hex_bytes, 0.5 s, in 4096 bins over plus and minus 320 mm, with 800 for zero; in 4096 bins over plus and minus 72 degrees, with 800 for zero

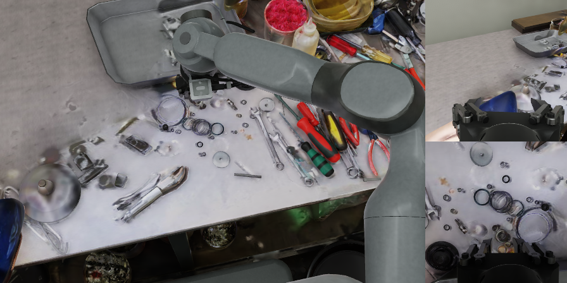R -36 1125 530, -3 99 14, -99 -1 -15, 38. L -477 913 112, 13 56 82, 99 2 -17, 89. Camera 1166, 0 94 35, 100 0 0

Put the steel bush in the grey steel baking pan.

8027FE88D80080080097E800800800800800800000
